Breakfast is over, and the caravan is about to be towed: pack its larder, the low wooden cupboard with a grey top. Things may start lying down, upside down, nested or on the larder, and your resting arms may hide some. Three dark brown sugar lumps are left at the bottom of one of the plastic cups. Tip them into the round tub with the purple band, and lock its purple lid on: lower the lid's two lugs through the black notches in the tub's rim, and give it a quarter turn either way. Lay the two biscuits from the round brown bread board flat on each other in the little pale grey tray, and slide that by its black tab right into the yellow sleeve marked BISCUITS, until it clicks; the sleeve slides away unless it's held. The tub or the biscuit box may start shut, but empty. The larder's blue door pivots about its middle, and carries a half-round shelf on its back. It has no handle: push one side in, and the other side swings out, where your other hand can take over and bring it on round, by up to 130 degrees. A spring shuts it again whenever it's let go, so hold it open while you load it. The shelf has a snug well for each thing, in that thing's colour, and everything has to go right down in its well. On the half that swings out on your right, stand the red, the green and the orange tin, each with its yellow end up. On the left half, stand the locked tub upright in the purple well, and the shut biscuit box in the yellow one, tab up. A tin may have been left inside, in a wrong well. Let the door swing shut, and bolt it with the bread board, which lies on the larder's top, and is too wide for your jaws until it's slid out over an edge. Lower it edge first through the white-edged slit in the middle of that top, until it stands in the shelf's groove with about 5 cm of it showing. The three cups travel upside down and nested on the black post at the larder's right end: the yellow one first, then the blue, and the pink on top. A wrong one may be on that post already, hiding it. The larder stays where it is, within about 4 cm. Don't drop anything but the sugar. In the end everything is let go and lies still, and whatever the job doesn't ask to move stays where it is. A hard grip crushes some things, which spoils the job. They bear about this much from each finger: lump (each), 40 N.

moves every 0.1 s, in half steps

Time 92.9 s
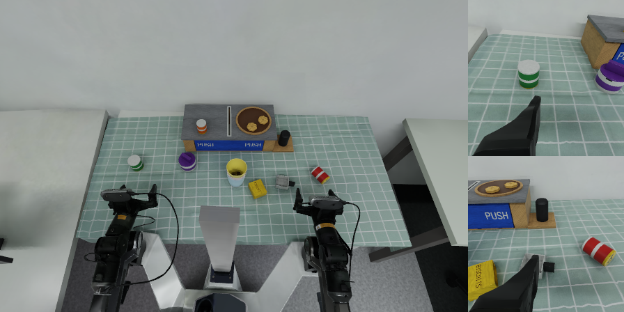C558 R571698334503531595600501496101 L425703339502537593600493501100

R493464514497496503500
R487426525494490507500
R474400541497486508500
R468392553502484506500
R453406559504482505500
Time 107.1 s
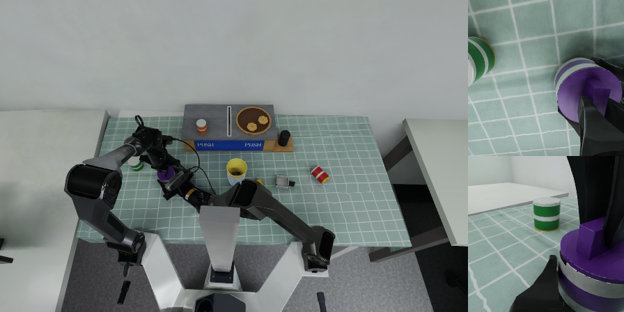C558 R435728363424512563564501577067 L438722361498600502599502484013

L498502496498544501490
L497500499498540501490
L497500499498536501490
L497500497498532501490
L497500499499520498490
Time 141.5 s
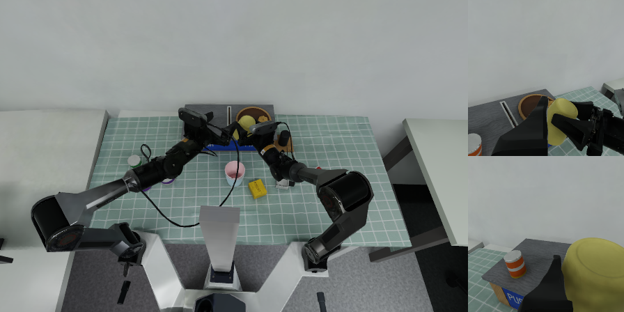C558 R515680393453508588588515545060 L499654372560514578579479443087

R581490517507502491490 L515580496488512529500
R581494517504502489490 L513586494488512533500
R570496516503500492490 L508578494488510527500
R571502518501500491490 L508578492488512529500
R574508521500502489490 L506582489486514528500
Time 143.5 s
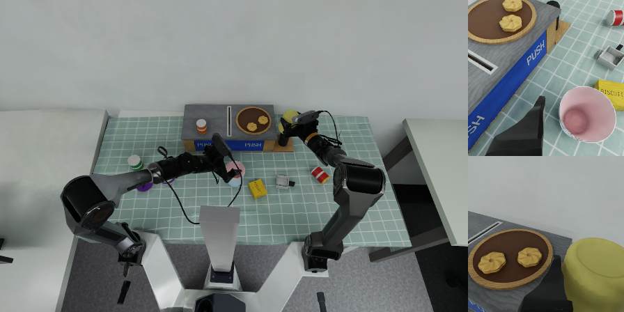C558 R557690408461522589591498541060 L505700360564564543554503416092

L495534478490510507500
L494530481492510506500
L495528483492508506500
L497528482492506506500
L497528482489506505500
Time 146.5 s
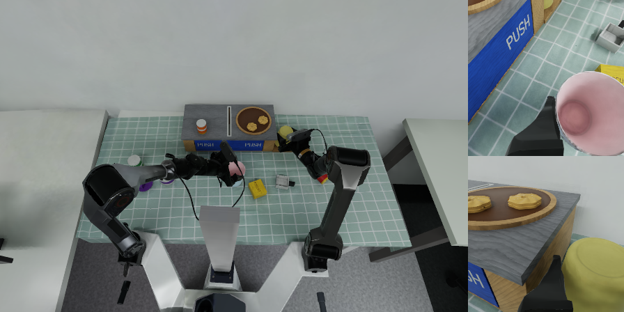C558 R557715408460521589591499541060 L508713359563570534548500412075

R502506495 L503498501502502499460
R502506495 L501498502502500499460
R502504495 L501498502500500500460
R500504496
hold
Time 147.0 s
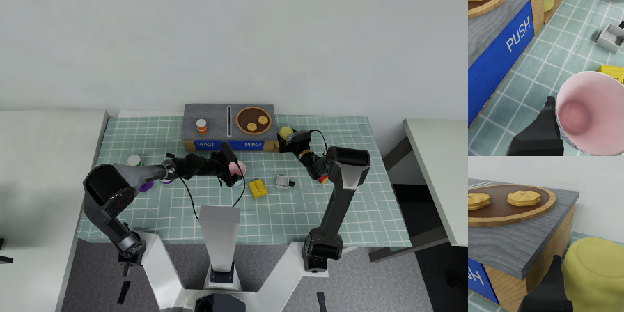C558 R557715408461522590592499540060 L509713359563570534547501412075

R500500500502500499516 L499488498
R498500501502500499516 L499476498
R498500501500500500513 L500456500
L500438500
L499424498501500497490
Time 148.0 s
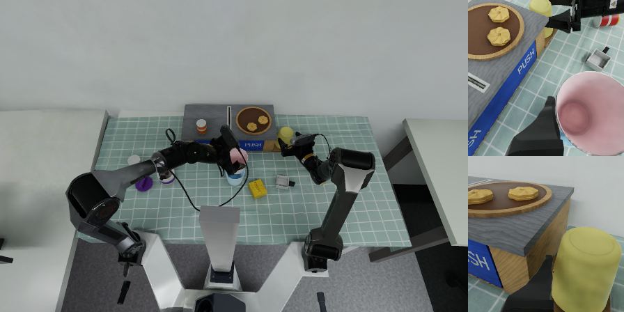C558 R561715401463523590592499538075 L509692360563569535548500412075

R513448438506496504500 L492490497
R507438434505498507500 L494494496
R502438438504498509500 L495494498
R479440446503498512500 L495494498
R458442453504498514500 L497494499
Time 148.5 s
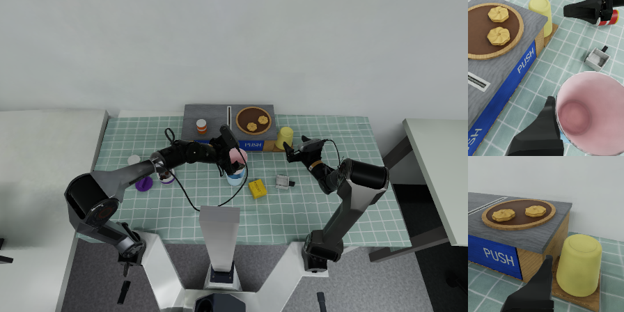C558 R561703389462519590592503538075 L509692359563570534547501412075

R442442455503498516500 L497496499
R457458471501500513500
R460464472500502515500
R453464466498502516500
R462472473499502513500
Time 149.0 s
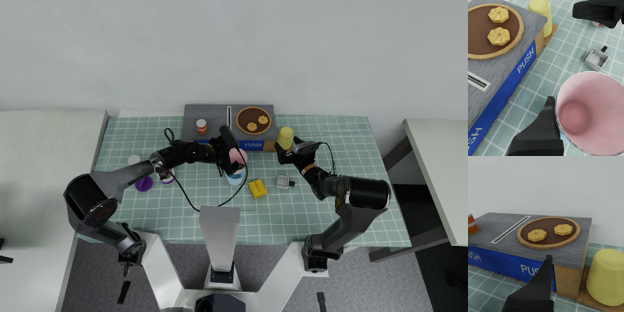C558 R550694382459513590591512540075 L509691359563570534547501412075

R461472469498502516500
R458472463499502518500
R457472462497500519500
R465476465496500517505
R474482470496500515505
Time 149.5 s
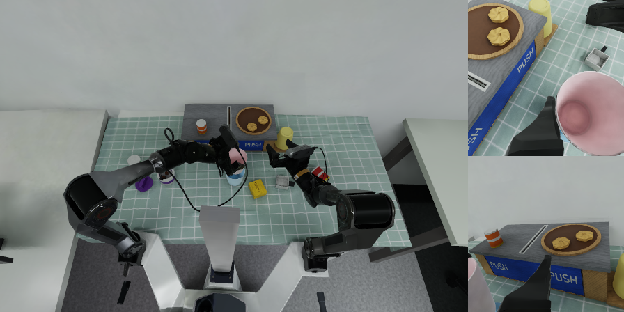C558 R542688375458509590589522540078 L509691359563570534547501412075

R477488473497500512500
R483490477497500512500
R486490482498500510500
R488492483497500508500
R489494485499500507500
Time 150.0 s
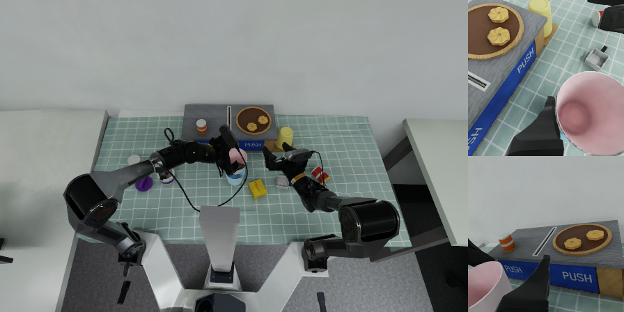C558 R539686371457507590587529540079 L509691359563570534547501412075

R489494485499500507500
R489492485499500507500
R491490489
R495494493
R498498496
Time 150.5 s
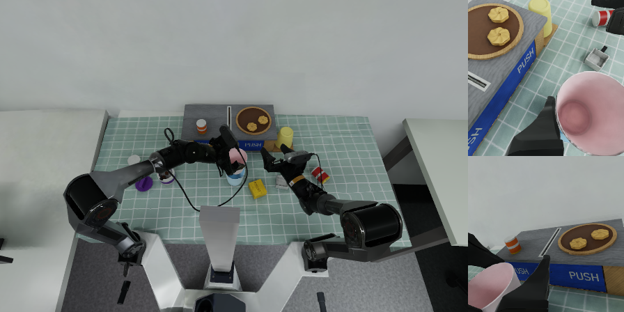C558 R537685369457506590586533539079 L509691359563570534547501412075

hold
hold
L474492511
L449482522498496501490
L433476531
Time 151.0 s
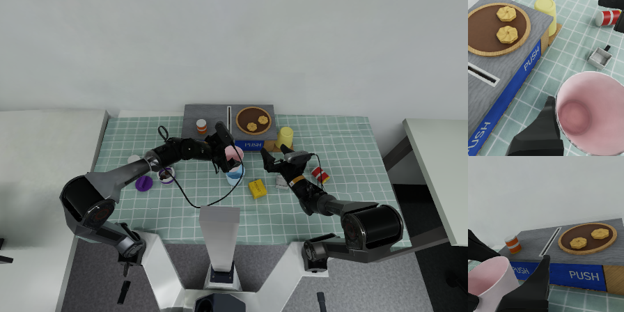C558 R537685368457506590586533539079 L505690361563570535548500412075

L424486530497492499490
L421496529497488499490
L421504525497486499490
L437532525497490497490
L448554526496494495490
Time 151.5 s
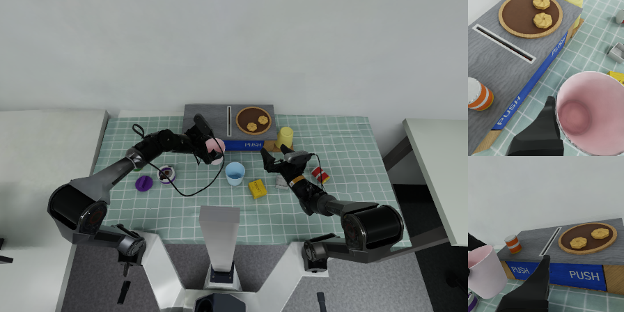C558 R537685368457506590586533539079 L488689368560570539556498417075

L469550520
L480560524
L482574529
L483580531500496500490
L478584529501494502490
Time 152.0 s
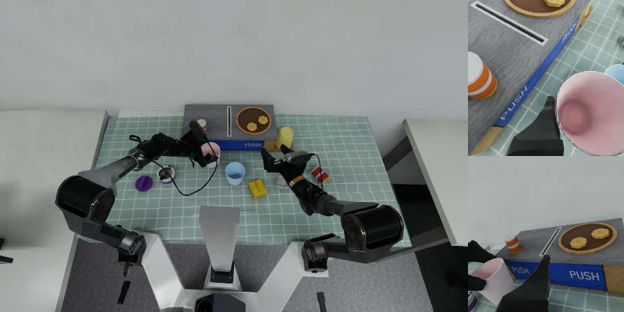C558 R537685368457506590586533539079 L485701372562569538556497417075

L474586526500492504490
L476574521500492504490
L482566514500494504490
L489560509
L493548503
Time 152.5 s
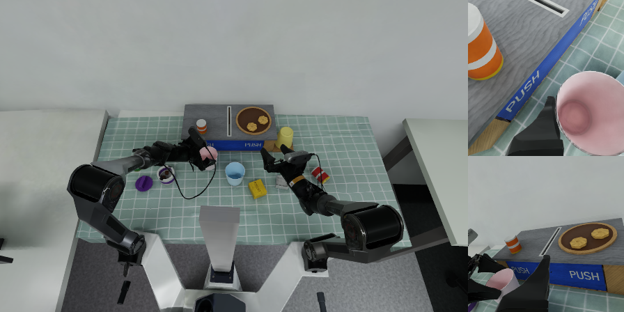C558 R537685368457506590586533539079 L482713375559569541558499419075

L494538501
L494526501
L494520501
L493516499
L493516499
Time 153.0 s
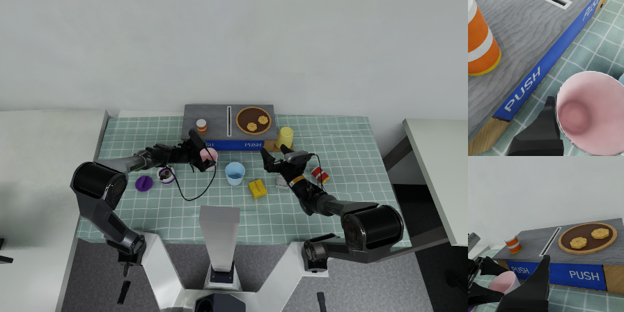C558 R537685368457506590586533539079 L482715376559569542558499419075

L495516498496498502520
L495516498496498502520
L495512498496498502516
L496508500
L497506499
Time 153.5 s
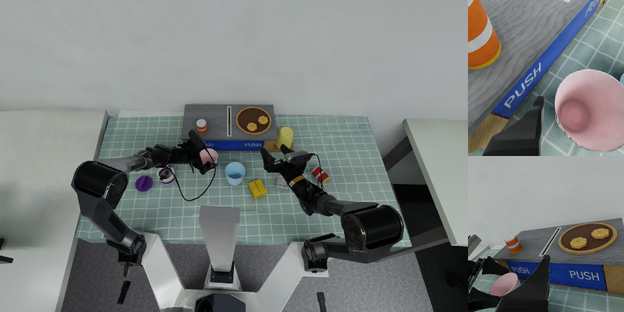C558 R537685368457506590586533539079 L481717375558570542559499419094

L499504498
hold
L490484491
L478466483
L492434471508494499500
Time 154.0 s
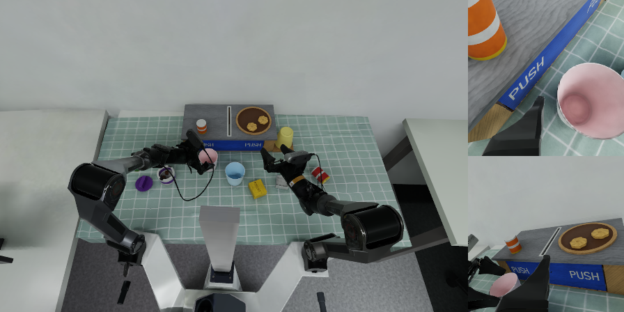C558 R537685368457506590586533539079 L478715374557571542560500420094

L514412461516490497500
L537426449515486496500
L548450440511484495500
L545472444508486494500
L546484445507484491500
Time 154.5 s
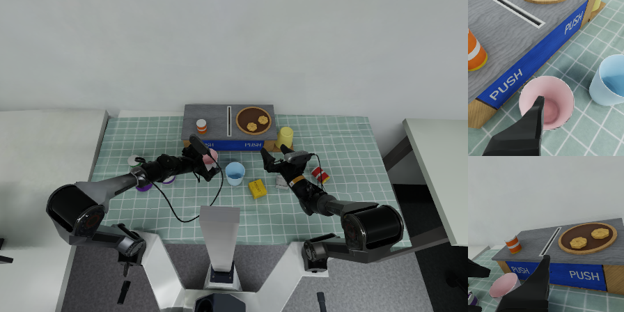C558 R537685368457506590586533539079 L486705363554566552566504425094

L548488445508484488500
L548492445507482486500
L531490465505486487500
L525500478506488489500
L524508485506492493500
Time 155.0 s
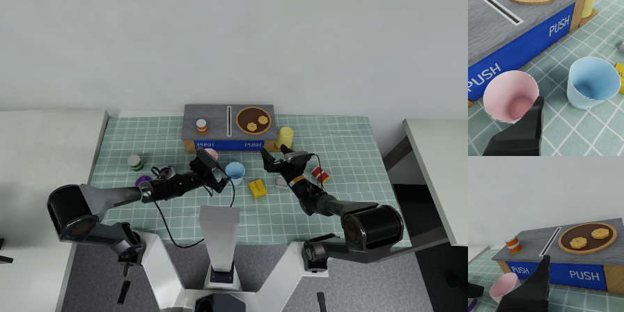C558 R537685368457506590586533539079 L494706354552562558573502432094

L524516485504492494500
L520518487502492495500
L518514490503494497500
L516510491503496497500
L514508492
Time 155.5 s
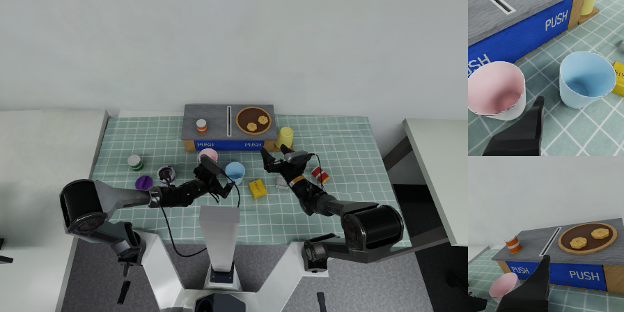C558 R537685368457506590586533539079 L497710352551561561576501435094

L512506493504496498500
L512506493
L512506493504496498500
L509504496
L506500499
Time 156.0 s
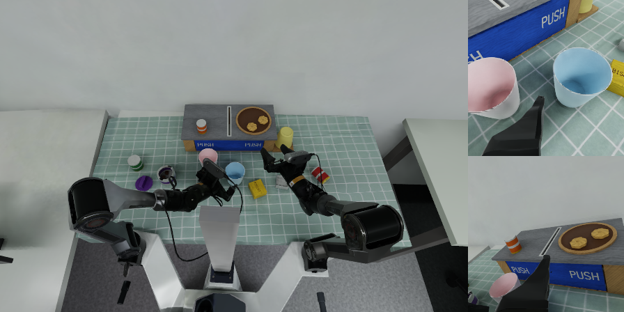C558 R537685368457506590586533539079 L499712350550561562577502437094

L503496501
L503496501
L503494501
L503494501
L502496499
L502496499
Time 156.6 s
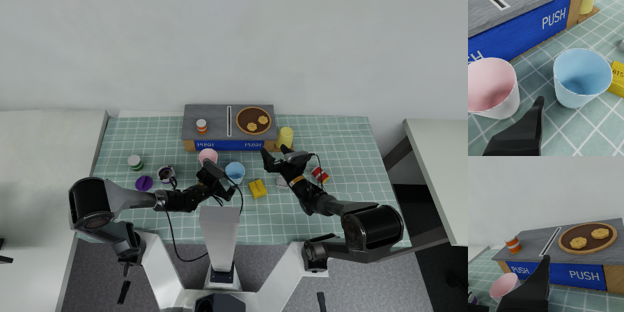C558 R537685368457506590586533539079 L499712350550560563578502437094

hold
hold
hold
L513508516
L524516531501500497500
L532522539
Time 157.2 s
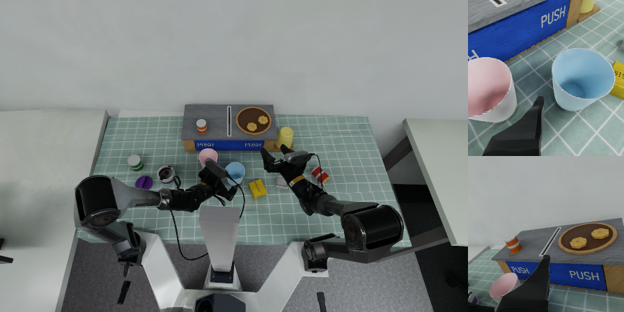C558 R537685368457506590586533539080 L501714352550560562578501437094

L533522540
L532522539
L530524539
L526522537
L523518534503500497500
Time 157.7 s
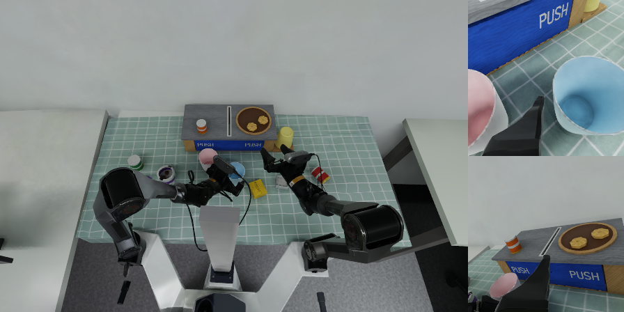C558 R537685368457506590586533539080 L507721359550560562578500437094

L517510525
L513504520
L508500514
L505498511
L502496510
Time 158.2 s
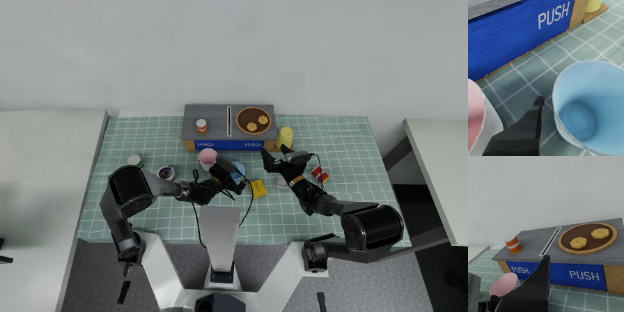C558 R537685368457506590586533539080 L509722361550560562578500437094

L501496508
L501496508502500499460
L501496506502500499460
L500498504500500500460
L501498502500500500460
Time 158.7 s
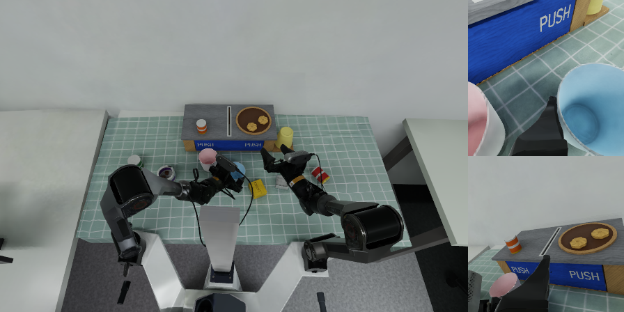C558 R537685368457506590586533539080 L509722362551559563578500437072

L501498502500502500460
L500500500500502500460
L498484501498500501490
L496470500
L494460502490496498490
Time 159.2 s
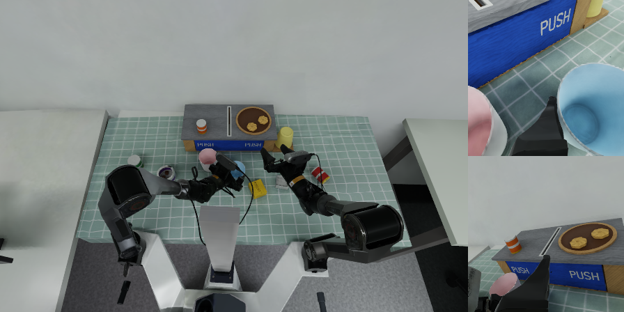C558 R537685368457506590586533539080 L509719362551559563578500437072

L493458503487494495490
R499486472502490506500 L493466503481494491490
R496474445505478511500 L492474501478494490490
R494478450504478509500 L495482498483496492490
R477474456504470509500 L493482499480496489490
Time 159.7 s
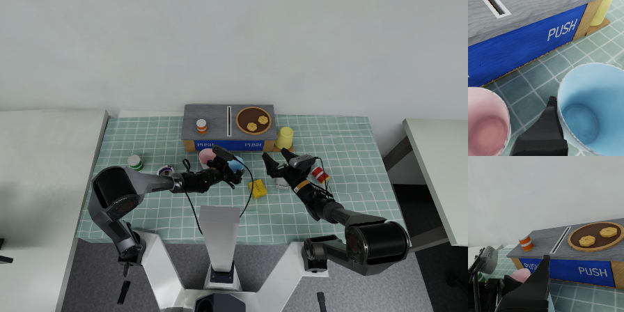C558 R537682362449503586581536546080 L507714364551563559581489442072

R468466461504466509500 L492480501477494486490
R462462466501462508500 L493472503472492481490
R457460475499460507500 L494468502472492479490
R459464485497460503500 L493466499469494478490
R461470491494462502500 L489466496469494478490
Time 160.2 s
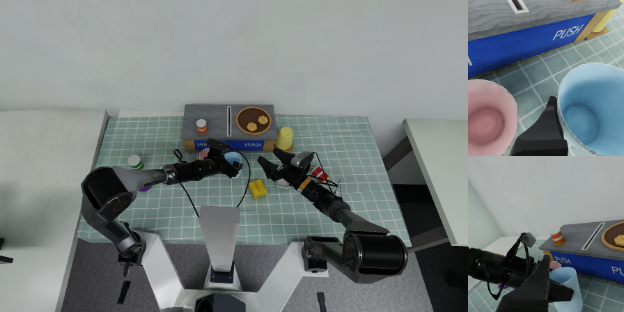C558 R530676356430501571565541564080 L505709366554567550582470452072

R461484491491464499500 L491462493468496477490
R461500491488466497500 L492456492470496476490
R451524488485468496500 L494454492470498476490
R442544486484468494500 L495452489473498477490
R451540486489476494500 L497462488477500482490
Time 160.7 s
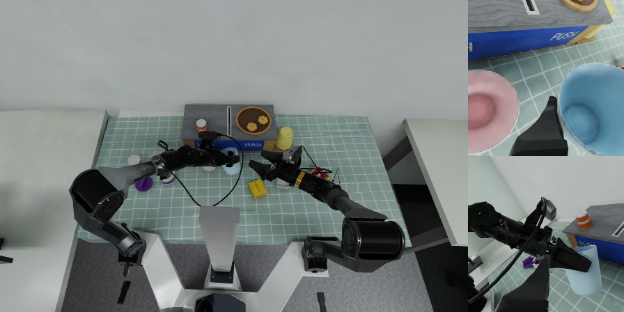C558 R521679354416509553551547572080 L503702366562568540579450464072

R472522495496486495500 L498462486479500481490
R489506500501494497500 L497458484476500480490
R496502506 L499452483475502478490
R498502505 L501450482475502476490
R498502505 L503450481476502473490
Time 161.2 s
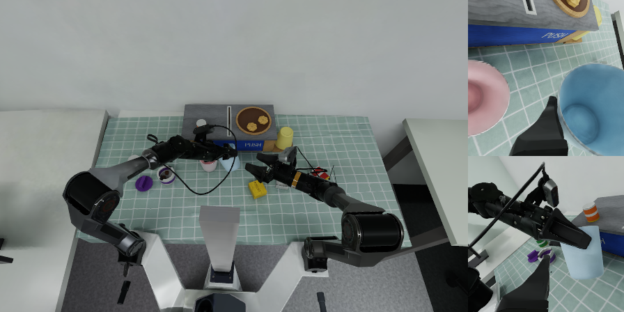C558 R518681353414511550549548573080 L502695366569565532572436475072

R498500505 L506448478475504472490
L511448480478506470490
L514452483481508471490
L517456484484508472490
L515464485488506477490
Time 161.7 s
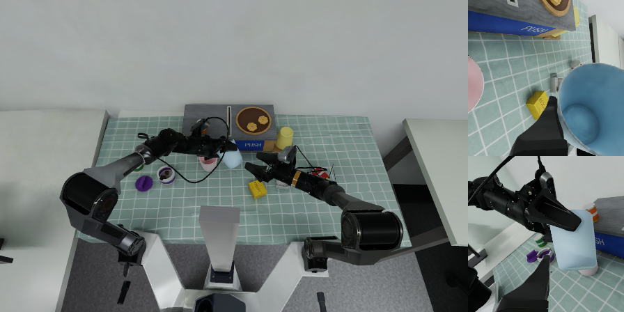C558 R518681353414511550549547574080 L503686365580556524560421484072

L517476488490506481490
L519482494491506480490
L522486495491506480490
L523484497493506479490
L517486495495504483490
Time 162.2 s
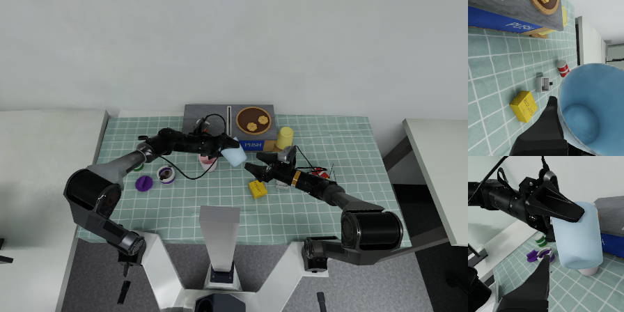C558 R518681353414511550549547574080 L506684365585548521551415488072

L512488493497504488490
L509490490497506493490
L506494489498506494490
L506494489498506494490
L506494489498506494490
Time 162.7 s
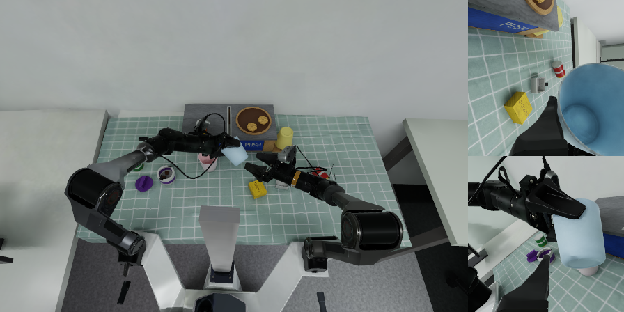C558 R518681353414511550549547574080 L507683365587545520548413489072

L505494491
L504498494
hold
hold
hold
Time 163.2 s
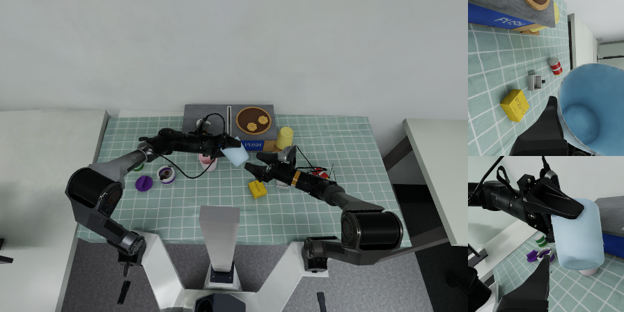C558 R518681353414511550549547574080 L507682364588544519546412488072

hold
R479504511
R459506522
R468504522
R472504527
R472506525
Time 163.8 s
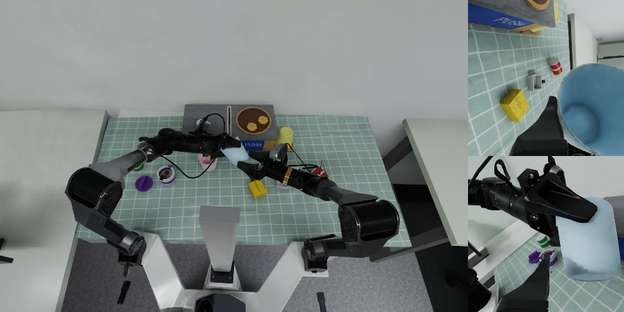C558 R511682356413511548547547575080 L507683364588544519546412488072

R472506525
R477506523
R481504521
R484504520
R488502518
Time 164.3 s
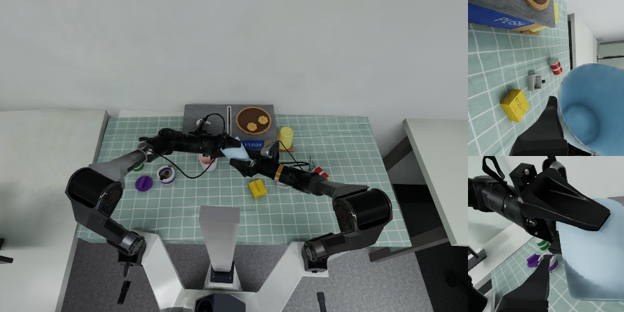C558 R506683359413511548547547575080 L507683364588544519546412488072

R489502515
R494502511
R494502511
R493502514
R494502511
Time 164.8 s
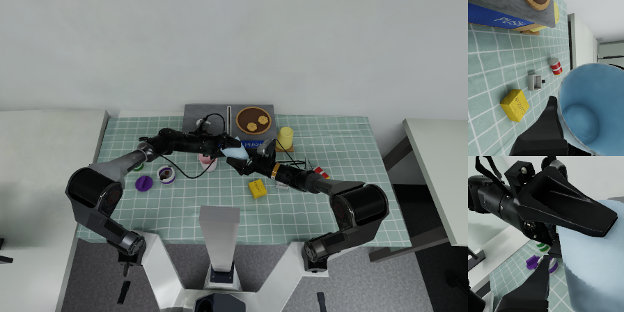C558 R503684360413511548547547575080 L507683364588544519546412488072

R499502509
R503502507
R503500507
R503500507500504500460
R504500505500504500460
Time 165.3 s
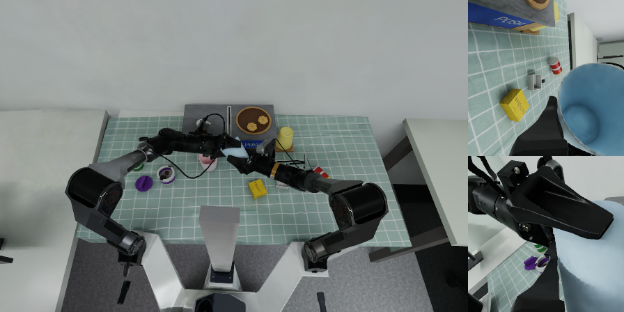C558 R503684361414512549548547574067 L507682364588544518546412488072

R500498500501502502460
R500498500501502502460
R500498500500500500460
L499500503498498501518
L499500503498498501518
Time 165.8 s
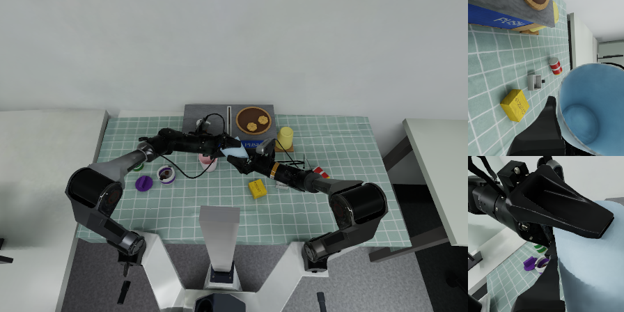C558 R503684361414511550549547574066 L507682364588544518546412488081

L499500503500498500514
hold
hold
hold
hold
